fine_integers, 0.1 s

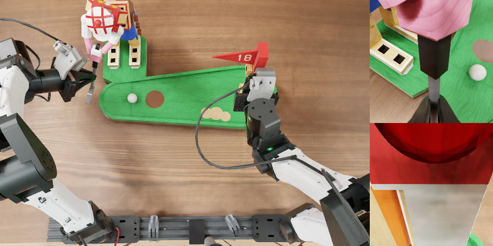R 379 -149 152, 96 -3 -27, -3 -100 0, 19. L 398 280 125, 38 -69 -62, -83 -54 10, 8. Camera 32 22 907, 28 1 -96, -1 -100 -1
37891,-14913,15171,24882,-298,18839,1919,39769,28008,12522,21832,-11141,9833,790

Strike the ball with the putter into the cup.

37696,-14987,14490,24992,-213,18575,264,40998,29972,12773,21680,-12970,10008,276
